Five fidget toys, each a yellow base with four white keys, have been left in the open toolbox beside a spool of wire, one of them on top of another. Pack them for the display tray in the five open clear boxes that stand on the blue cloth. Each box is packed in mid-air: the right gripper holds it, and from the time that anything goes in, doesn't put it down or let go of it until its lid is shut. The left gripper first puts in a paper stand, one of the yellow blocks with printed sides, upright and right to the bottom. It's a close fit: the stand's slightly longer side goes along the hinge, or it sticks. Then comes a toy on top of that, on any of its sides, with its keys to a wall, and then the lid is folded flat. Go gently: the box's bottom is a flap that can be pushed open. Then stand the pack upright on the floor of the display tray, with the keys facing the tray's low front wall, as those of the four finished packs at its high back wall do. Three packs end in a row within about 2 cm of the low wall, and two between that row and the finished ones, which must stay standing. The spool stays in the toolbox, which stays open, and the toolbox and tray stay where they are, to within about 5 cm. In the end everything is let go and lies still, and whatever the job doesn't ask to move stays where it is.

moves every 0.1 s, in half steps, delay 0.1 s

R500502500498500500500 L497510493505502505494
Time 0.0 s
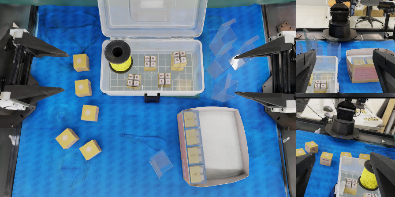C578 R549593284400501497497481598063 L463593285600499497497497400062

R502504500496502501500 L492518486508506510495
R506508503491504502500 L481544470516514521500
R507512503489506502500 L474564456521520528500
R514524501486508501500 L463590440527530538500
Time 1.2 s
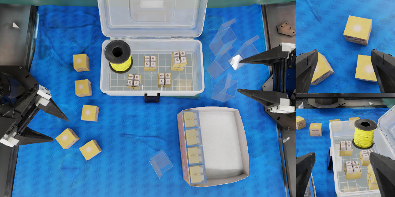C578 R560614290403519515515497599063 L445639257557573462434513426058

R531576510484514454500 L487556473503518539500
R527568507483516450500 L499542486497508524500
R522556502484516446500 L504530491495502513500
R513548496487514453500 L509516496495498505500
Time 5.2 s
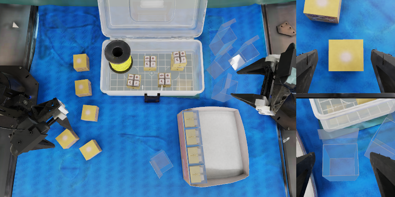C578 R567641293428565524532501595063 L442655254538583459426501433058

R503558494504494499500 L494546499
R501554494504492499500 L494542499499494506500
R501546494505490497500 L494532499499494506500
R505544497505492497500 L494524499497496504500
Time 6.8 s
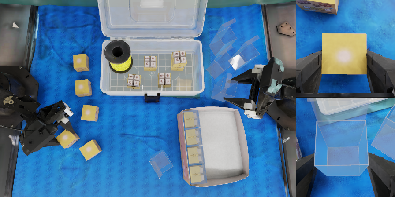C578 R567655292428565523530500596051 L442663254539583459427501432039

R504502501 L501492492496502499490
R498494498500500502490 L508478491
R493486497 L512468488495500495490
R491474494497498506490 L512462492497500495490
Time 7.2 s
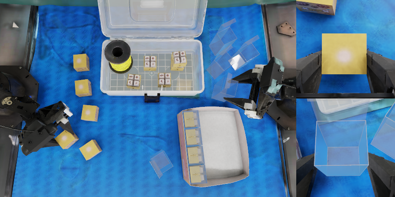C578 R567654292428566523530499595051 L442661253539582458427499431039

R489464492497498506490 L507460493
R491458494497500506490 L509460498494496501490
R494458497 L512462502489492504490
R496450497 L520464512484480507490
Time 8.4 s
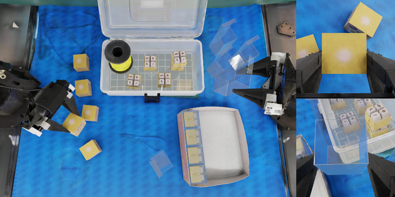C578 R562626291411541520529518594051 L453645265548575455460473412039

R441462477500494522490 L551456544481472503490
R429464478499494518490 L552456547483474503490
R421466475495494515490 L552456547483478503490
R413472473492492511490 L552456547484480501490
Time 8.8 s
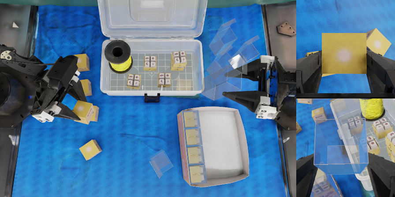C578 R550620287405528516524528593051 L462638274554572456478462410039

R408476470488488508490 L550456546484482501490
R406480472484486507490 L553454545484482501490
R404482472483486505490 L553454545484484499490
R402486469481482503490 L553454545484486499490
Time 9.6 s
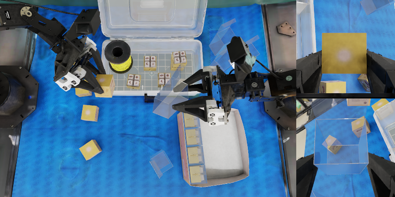C578 R517619276405530492510556582051 L478626289560565453494445417039

R413490475481480492490 L553446541486494497490
R421490477483480491490 L556444539486496497490
R427488478487480491490 L554446537484498497490
R436488482492484490490 L554442535484500497490
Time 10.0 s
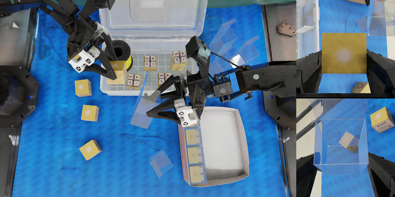C578 R503620272409535477508567574051 L487619296561561449497438422039

R444488483494486489490 L555440531482502497490
R456486488496490487490 L555436519480508496490
R463484491498492487490 L553434510478512498490
R476480497502494490490 L545436490477516502490
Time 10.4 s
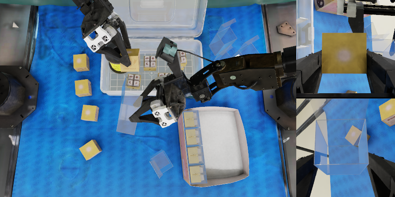C578 R496622270415543470511571569051 L495612300559556442496430429039

R484480501503496494490 L536440472477520504490
R491476502 L522450449478524506490
R493476503 L509458430480526506490
R495476503 L496470422487520504490
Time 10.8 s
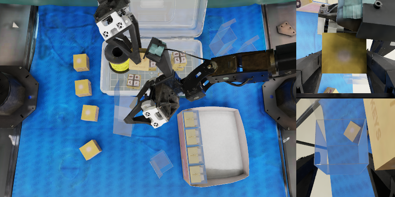C578 R494622269419548468514571569051 L500606296549550429495420440039

R495474503 L489478420492514500490
R495474503 L479482429494506497490
R495474503 L470480435497504495490
R495474503 L472484454499502494490
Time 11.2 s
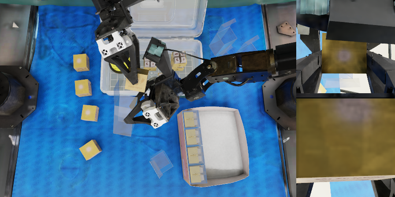C578 R494622269419549468514570570051 L498606284542548423493417445039

R495474503 L475492469501502494490
R495474503 L483498481501502492490
R495474503 L488496486501502492490
R498476502 L494490489499502494490
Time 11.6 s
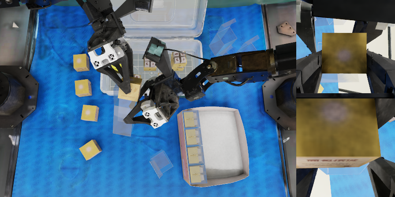C578 R493622269418548468514570570051 L494609281542548423493417445039

R498480502 L496484489499502494490
R500482502 L496482489501502494490
R500482502 L496482489501502494490
R500482502 L496480489501502494490
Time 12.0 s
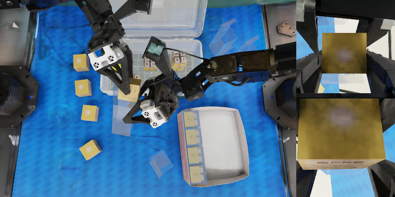C578 R493621269418548468514570570051 L494609281542548423494417445039

R500482502 L496480489501502494490
R500484500 L496480489501502494490
R500484500 L496480491501502494490
R500484500 L496480489501502494490
R500484500 L496478489501502494490
R500484500 L496478489501502494490
R500486500 L494480489499502494490
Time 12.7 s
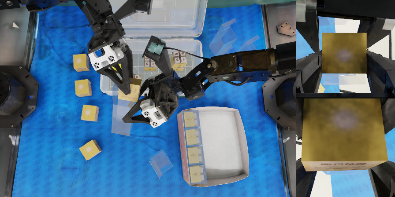C578 R493620269418547468513571570051 L494609281542548423494417445039

R502492500 L494480489499502494490
L496480489501502494490
L498478489501502492490
L498478489501502492490
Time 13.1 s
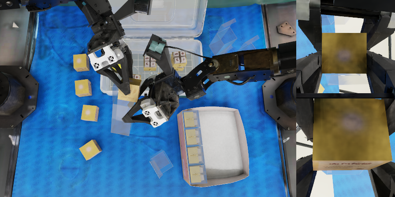C578 R493619269417547468513571569051 L494610281542548423494417445039

L496478489501504494490
L496478489501504494490
L496478489501504494490
L498478489501502492490
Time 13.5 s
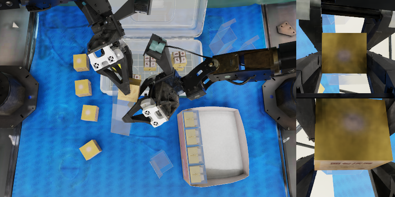C578 R493619269417546468513571570051 L494610281542548423494417445039

L498478489501502492490
L498478489501502492490
L496478489501504494490
L496478489499504494490
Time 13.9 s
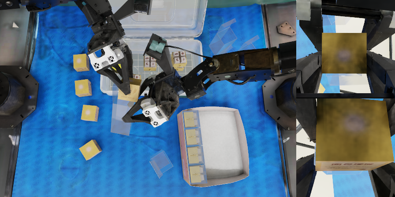C578 R493619269417546468513571570051 L494610281542548423494417445039

L496476489499502494490
L498478489501502494490
L498478489501502494490
L492478490500502490490
L486478489498504487490
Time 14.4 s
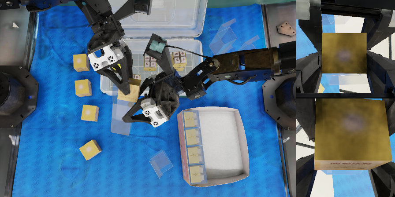C578 R493619269417546468513571570051 L494610281542548423493417445039

L488476490498502487490
L489476492498502489490
L490478486500500492490
L491480482501500492490
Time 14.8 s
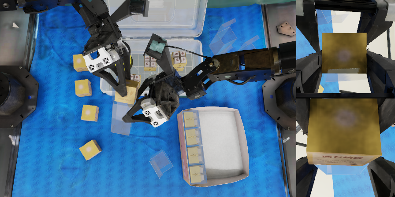C578 R493619269417546468513571570051 L493609280543546422491416446039

L492488480501502492490
L494496480501502494490
L494498480505504493490
L495496481510504492490
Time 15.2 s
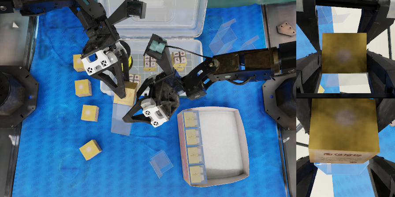C578 R493619269417546468513571570051 L492611279544546423491417445039

L494492478518504491490
L492488476524504490490
L493486474524504490490
L492486476522504492490
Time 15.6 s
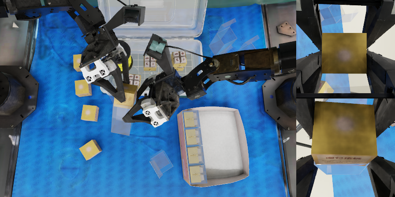C578 R493619269417546468513571570051 L492612277545554429488425435039

L497496485513502496490
L500504492506500499490
L499500496
L497498493
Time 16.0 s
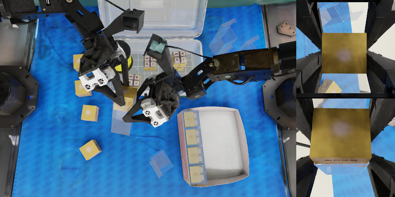C578 R493619270417547468513570570051 L492613276545558432487429431039

L497496493
L497496493
L497494493
L497494493
L499494496
L499494496
L499494496
L499494496
L499494496
L499494496
L499494496
L499494496
L498494498
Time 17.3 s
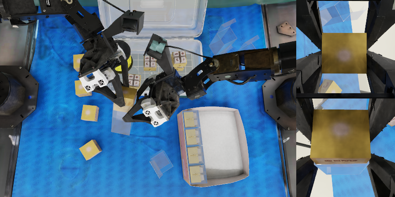C578 R493619270417547468513570570051 L491614276545558432487429431039

L498494498
L500494498
L500496498
L500496498
L500496498
L500496498
L500496498
L500496498
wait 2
L502500500
L506500501
L506500503
L507502503
L507502503500500500525
L507502503500500500525
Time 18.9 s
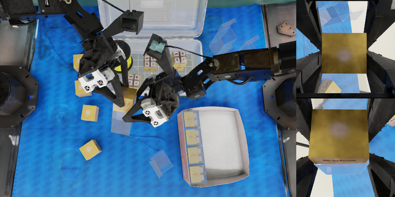C578 R493619269417546468513571570051 L492613276545558432487429431045

L506504503500500500518
L506506503
L506506503
L506506503
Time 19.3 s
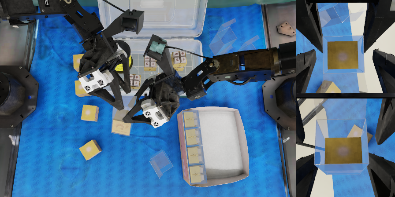C578 R493619269417546468513570570051 L492613275545557432487429431062

L504506503
L506504503
L506502503
L495486517
L484472532500502498500
R499498496502498500490 L470452563
R497498493502496502490 L461438586
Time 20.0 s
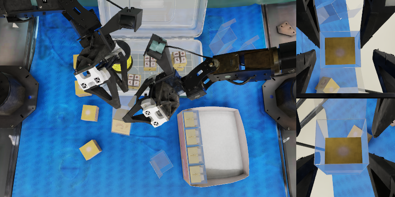C578 R493619269417546468512570570051 L489610278544557430486428432062

R496498479504490511490 L469450598502496498495
R493498464505484517490 L478468596502498498495
R493504452506482522490 L488480595
R493512442506482522490 L494492597
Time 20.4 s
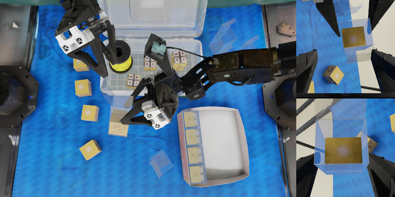C578 R491616267415538465499566575051 L484602294545557431486429431058

R494514436508484524490 L496496597
R496516436508488524490 L496498595502500500500
R495516438511492527490 L503504582519512497500
R495518438513496527490 L510510567536524495500
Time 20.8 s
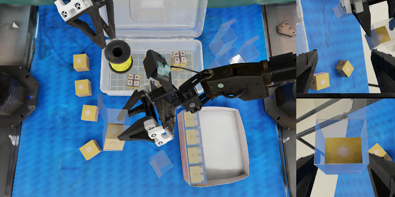C578 R489614259412526461482558579051 L483601307544558432485430430058

R495516440516500525490 L528524546550540495500
R495516442518504526490 L543536533556550496500
R495514442522508524490 L562548518557558499500
R495514442524510523490 L573556512557560501500
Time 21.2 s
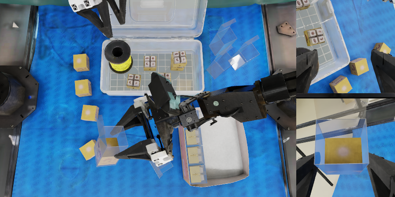C578 R487613249407512465472539588051 L490606315529578444461456419058

R495512442528514522490 L584564510555562500500
R492506444528516522490 L592570509553564502500
R490506443531520520490 L597574506555564502500
R490506445532524516490 L599574503555562502500
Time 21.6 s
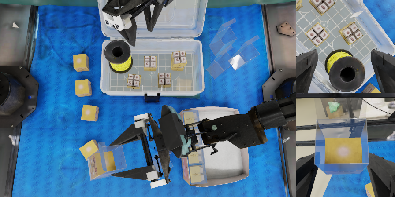C578 R485613241403505475476517595051 L503617315512592462434478428058

R493506452526520511490 L600572501555562500500
R497508461519516508490 L597572502555562502500
R498508479509510504490 L587564502556560505500
R500508488 L577556504558558505500
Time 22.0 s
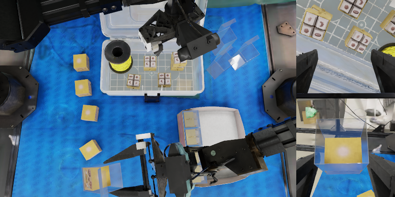C578 R484612234401501487487500599051 L520630314500600490410496457058

R501510494 L554544506554552506500
R503512493 L537538511547544509500
R504510491 L520528514531526506500
R504512491 L509520516518512501500
